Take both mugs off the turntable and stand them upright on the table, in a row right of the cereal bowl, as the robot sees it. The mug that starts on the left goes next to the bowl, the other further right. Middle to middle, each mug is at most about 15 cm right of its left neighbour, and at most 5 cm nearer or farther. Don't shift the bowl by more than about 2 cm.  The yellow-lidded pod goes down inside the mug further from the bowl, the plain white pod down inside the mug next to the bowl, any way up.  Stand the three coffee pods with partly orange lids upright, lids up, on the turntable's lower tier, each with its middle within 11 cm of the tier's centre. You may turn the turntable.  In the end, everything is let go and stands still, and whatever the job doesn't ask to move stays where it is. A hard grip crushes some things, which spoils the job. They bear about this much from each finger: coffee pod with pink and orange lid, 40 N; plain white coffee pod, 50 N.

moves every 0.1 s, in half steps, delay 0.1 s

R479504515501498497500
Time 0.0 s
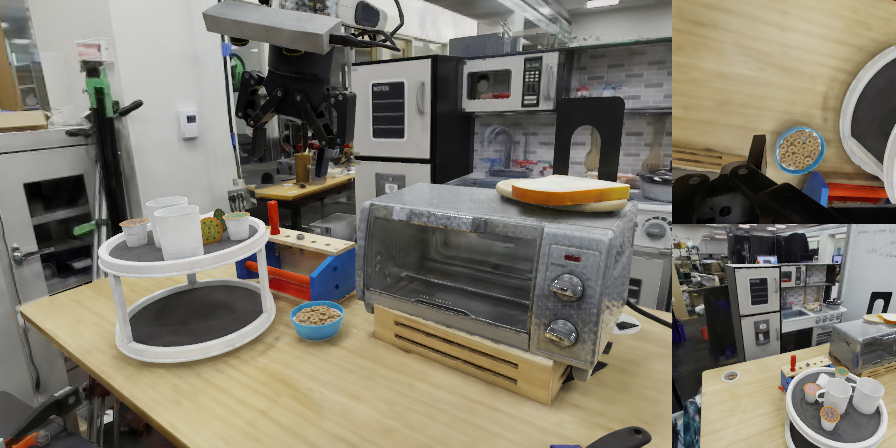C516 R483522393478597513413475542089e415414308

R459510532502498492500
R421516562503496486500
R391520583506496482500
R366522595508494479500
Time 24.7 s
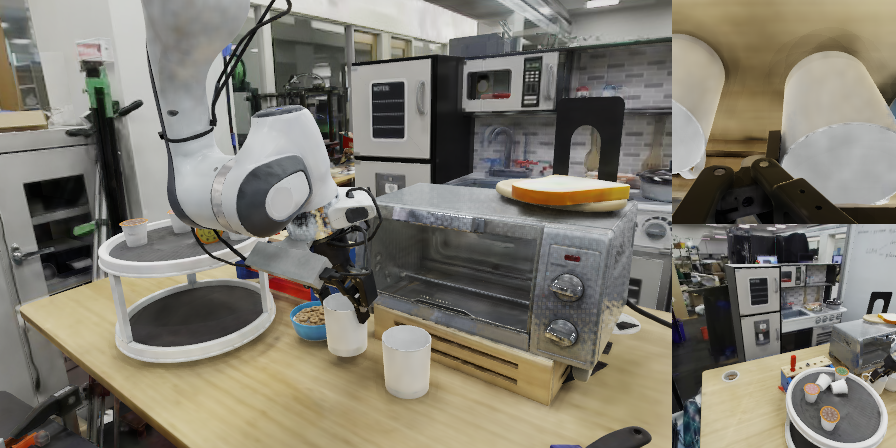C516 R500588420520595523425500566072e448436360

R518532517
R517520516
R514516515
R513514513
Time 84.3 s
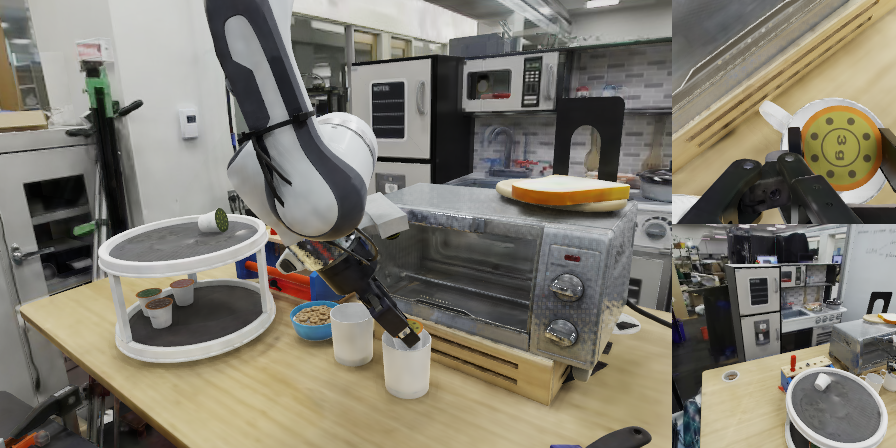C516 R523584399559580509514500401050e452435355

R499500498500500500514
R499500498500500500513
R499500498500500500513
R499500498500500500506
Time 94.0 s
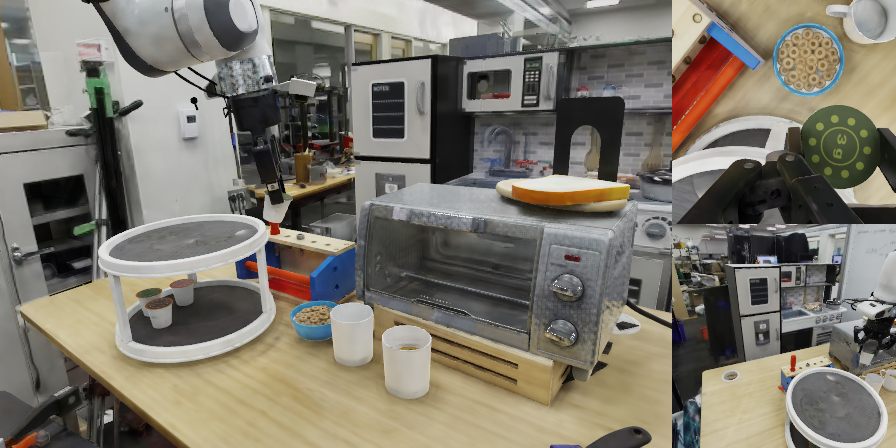C516 R476541438519598504505503400049e425418340

R538526444503490458490
R535534450504492465490
R535540453504494467490
R536552455503494475490
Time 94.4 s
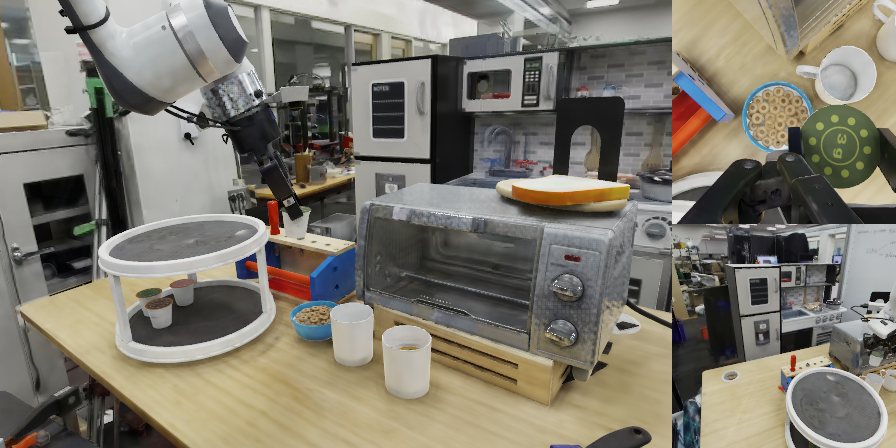C516 R484545429541591504510500401049e424417338

R535562458504494479490
R535586462503496486490
R535608465505498492490
R530614472
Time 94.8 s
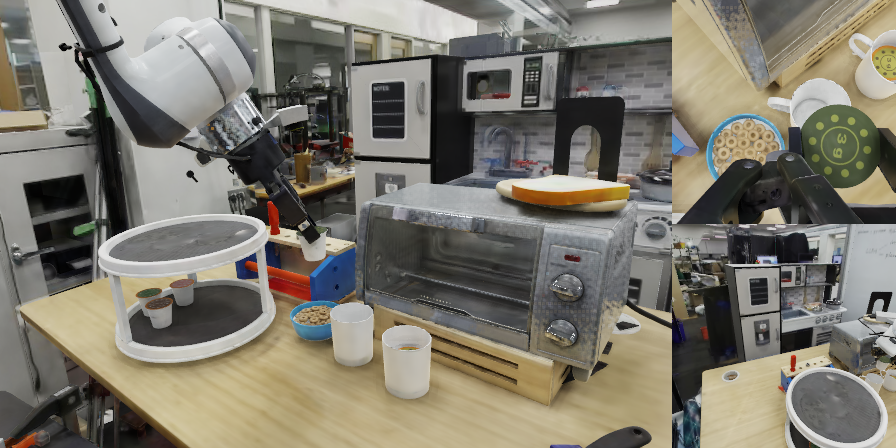C516 R491555420553584506513498401049e428419341

R525612480
R517578497505500504490
R509546511505498504490
R503522520505498504490
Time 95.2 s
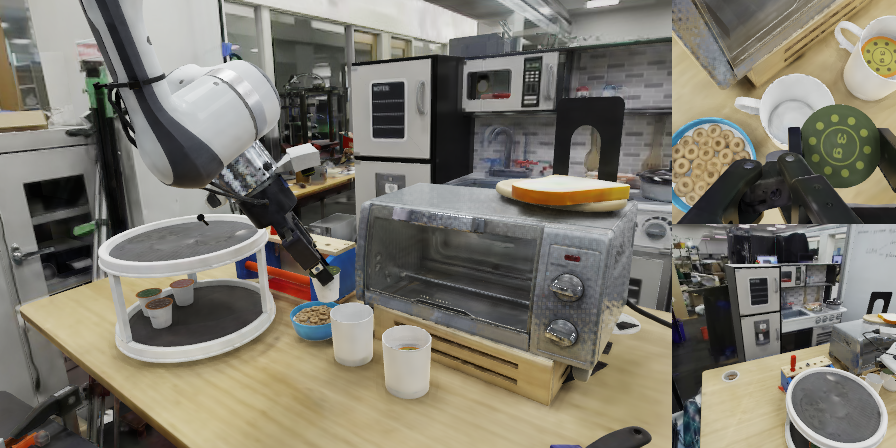C516 R494567415554584505513498401049e434422346

R501508521507498503490
R499506517507498503490
R498506515505498504490
R499508510
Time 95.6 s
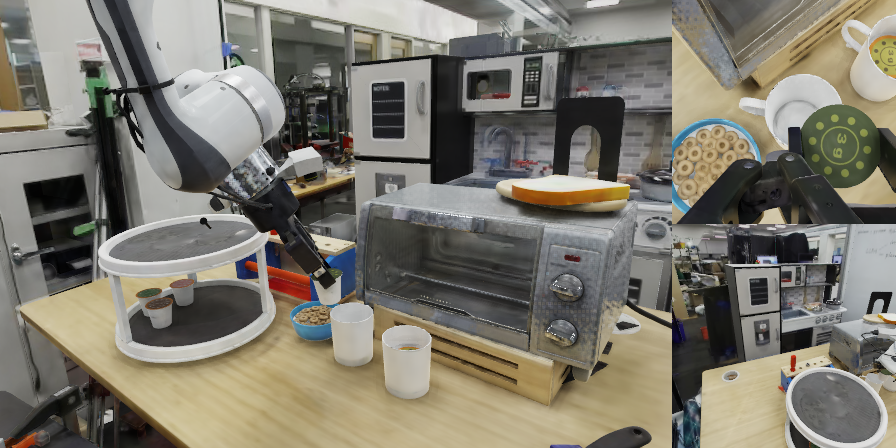C516 R494568417553585507514499401049e435423348

R500508507
R499506505
R498504504
hold
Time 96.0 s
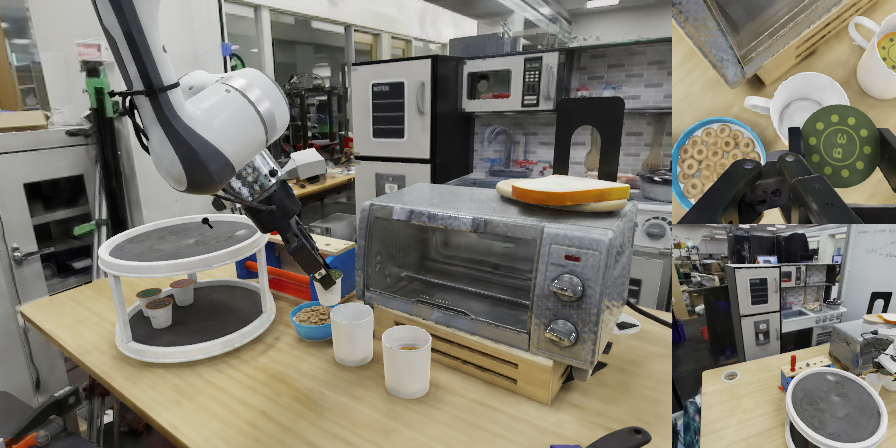C516 R494569417552585507514500401049e436424349

hold
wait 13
R519498505
R539500514
R554506519
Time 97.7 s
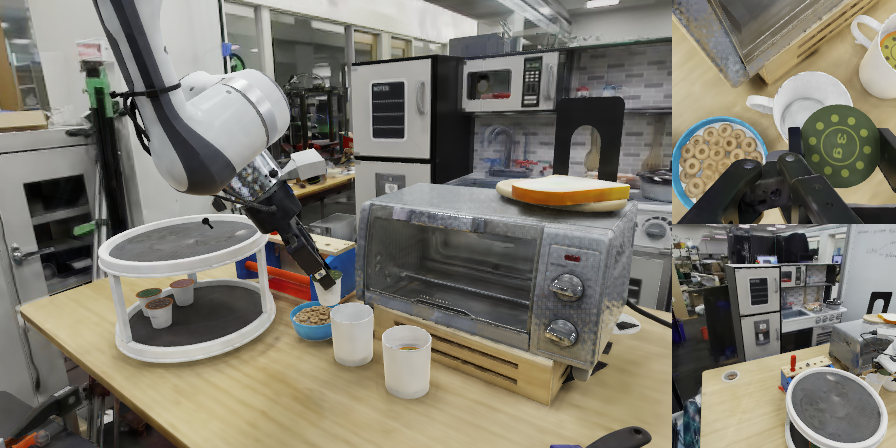C516 R495569418552585508514500401049e437424349

R561516524
R545534520
R527546514
R512554512
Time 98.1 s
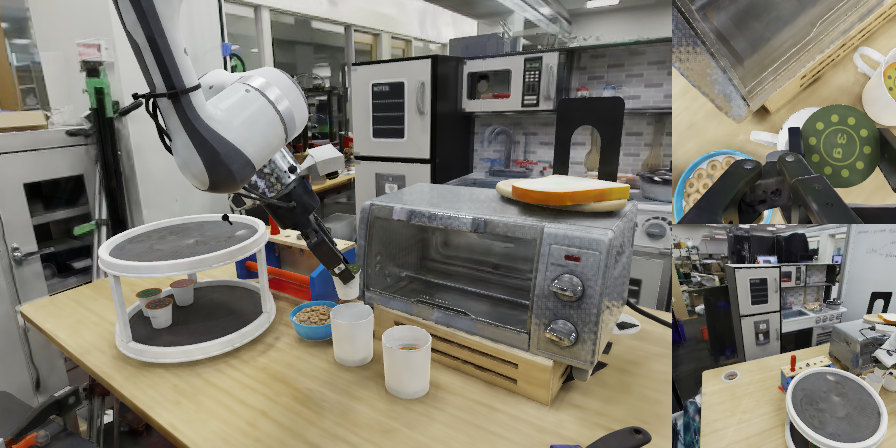C516 R502569420553584507513501401049e439426350

R505554509
R503552510
R503550510
R503550510
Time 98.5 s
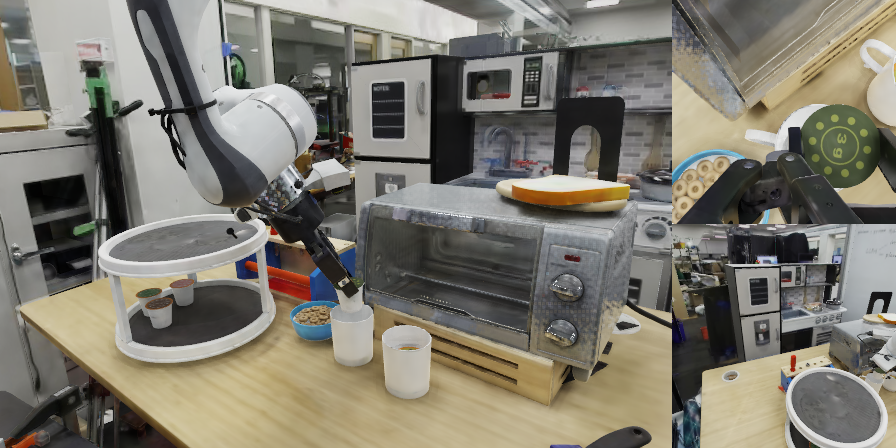C516 R503575420553585507514499401049e442429354

R503550510
R502550508
R501550509
R501540509
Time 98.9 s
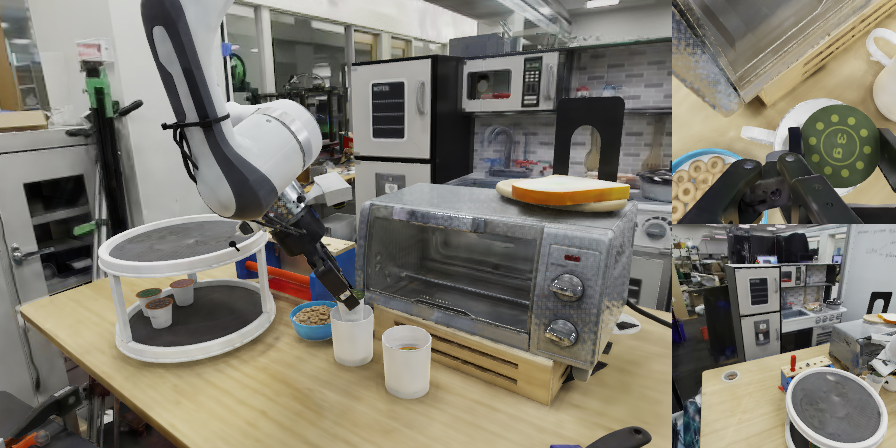C516 R503580420552585507514499401049e445432357

R502528511
R502518511
R501512509
R500510507
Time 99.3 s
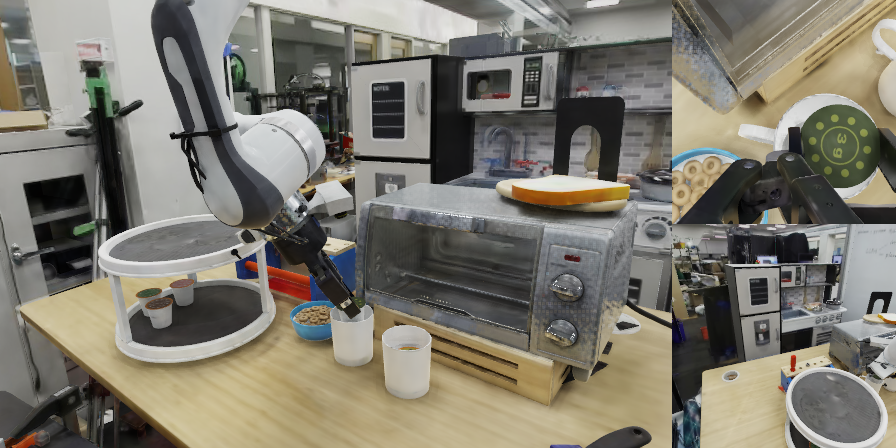C516 R503583420552585507514499401049e446434359

R500510507
R499510505
R499508505
R498506504
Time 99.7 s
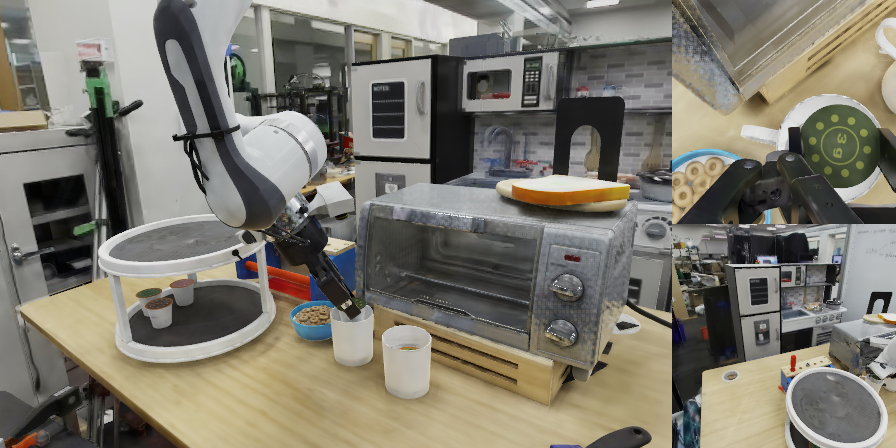C516 R503584421552585507514500401049e446435360

hold
hold
hold
hold
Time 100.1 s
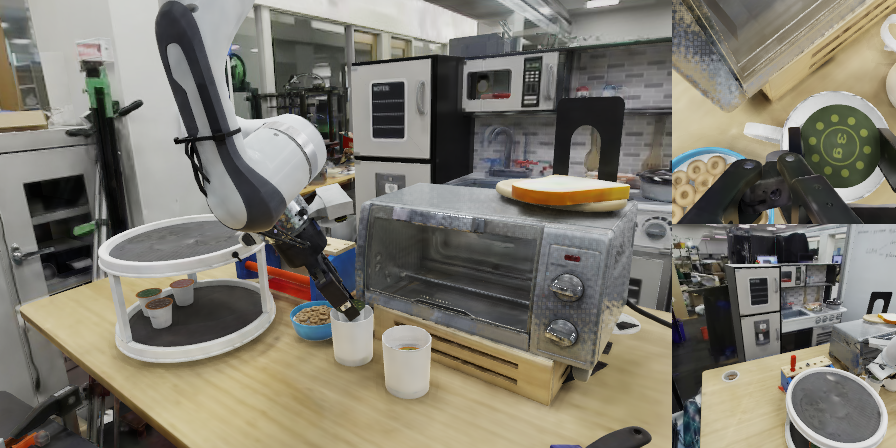C516 R503585421552585507514500401049e446435361

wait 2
R500498500500500500514
R500496500500500500513
R500496500500500500513
R499496498500500500506
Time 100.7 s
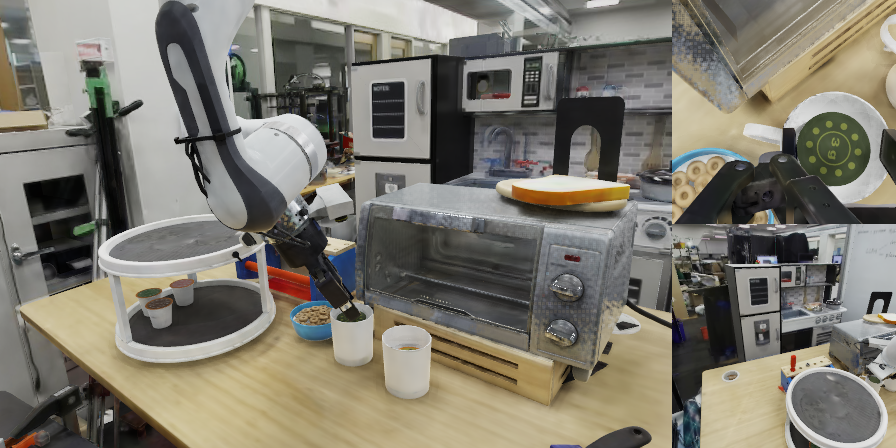C516 R503585421552585507514500401063e446435361

R499498498
hold
hold
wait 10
R494476494500500500526
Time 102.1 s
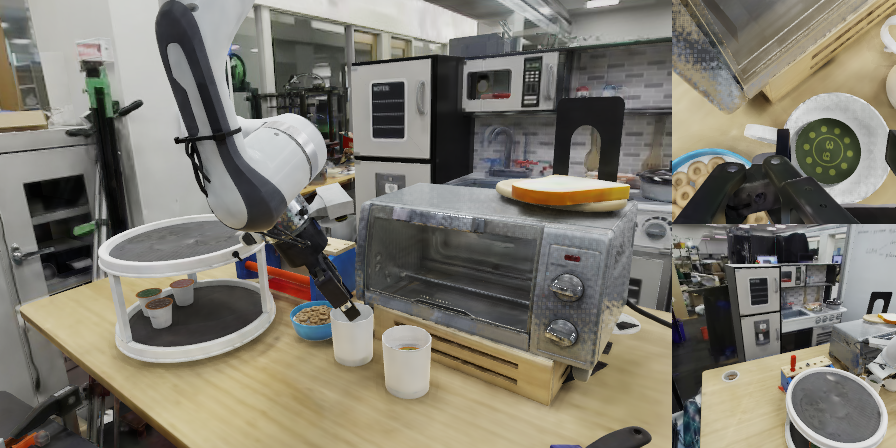C516 R503584421552585507514500401062e446435360

R491452489500500500526
R483414484500500500524
R477382477497500499515
R471360471497500499507
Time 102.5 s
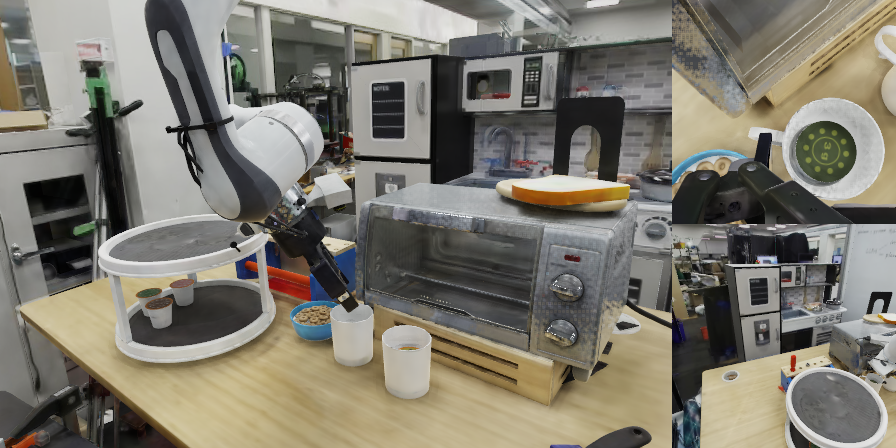C516 R503578421552585508514501401086e443431357

R465350465
R468368459
R471390457495500499500
R481432460493500500500
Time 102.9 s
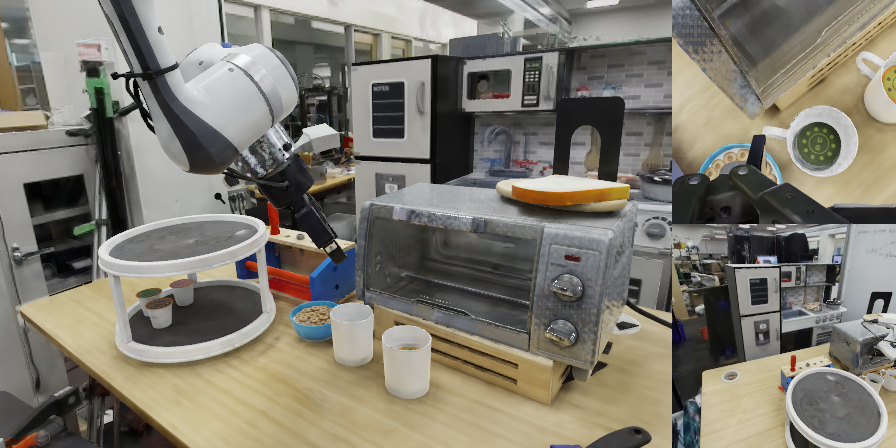C516 R499558421552585510514503401089e434421344

R487466468493500500500
R494492475491500501500
R499504482491502501500
R502506487493502500500
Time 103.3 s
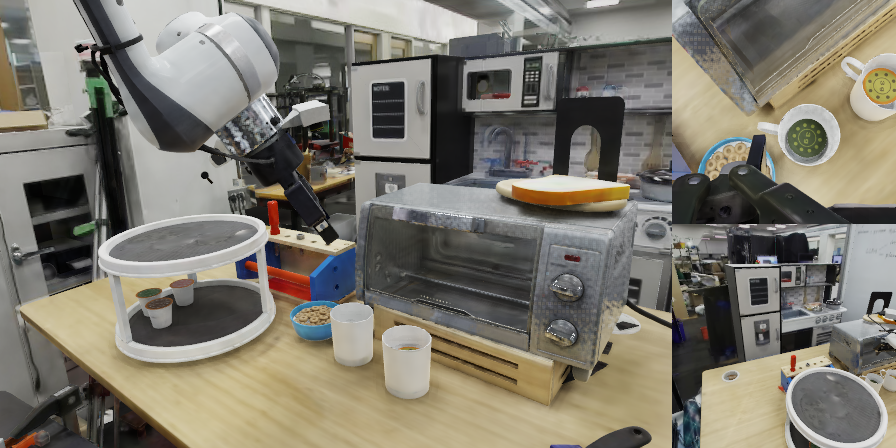C516 R497551417553584510514503401089e428418336

R502504492494502501500
R501504495
R502502496
hold
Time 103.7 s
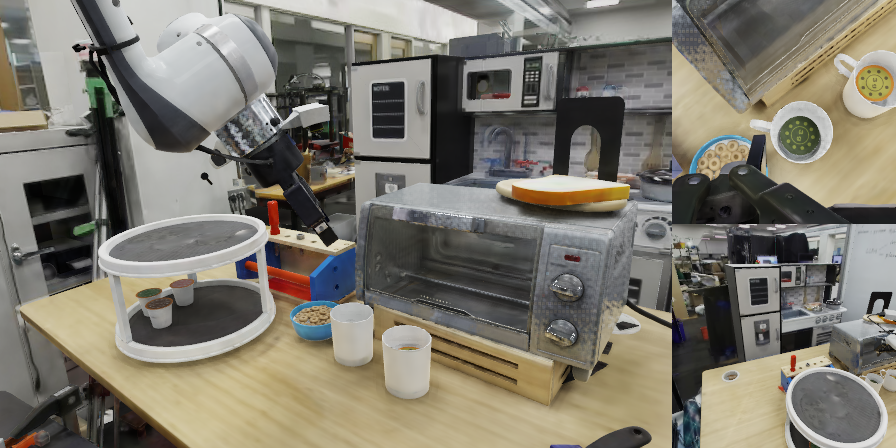C516 R497552416552585508514501401089e428418336

hold
hold
hold
hold
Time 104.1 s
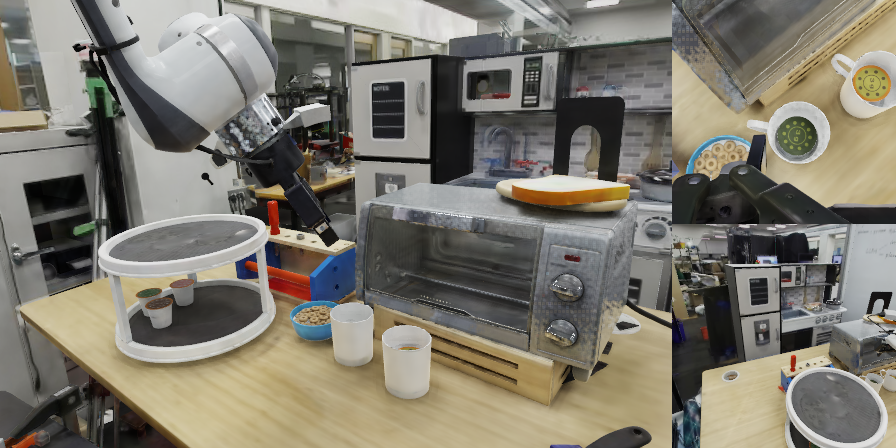C516 R497552416552585507513500401089e428418336

hold
hold
hold
hold
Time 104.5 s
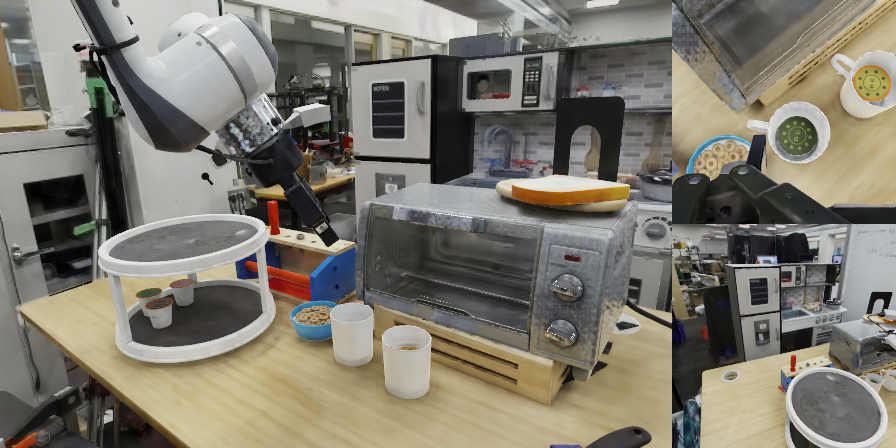C516 R497552416552585507513500401089e428418336

hold
hold
hold
hold
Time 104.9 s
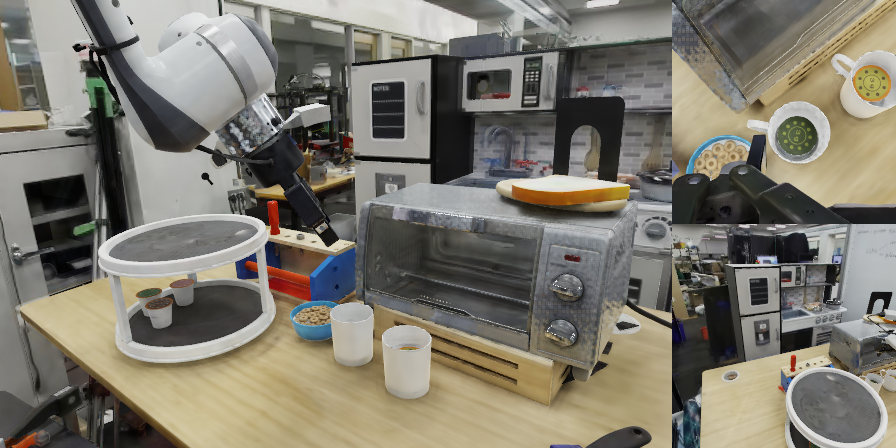C516 R497552416552585507513500401089e428418336

hold
hold
hold
hold
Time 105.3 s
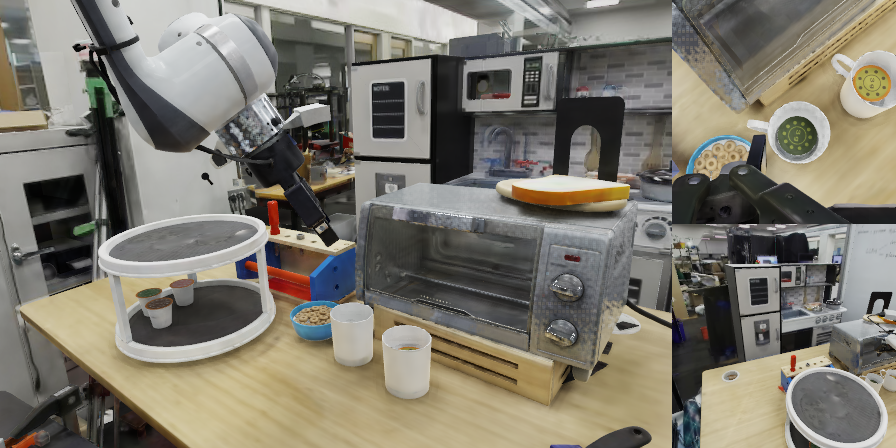C516 R497552416552585507513500401089e428418336

done
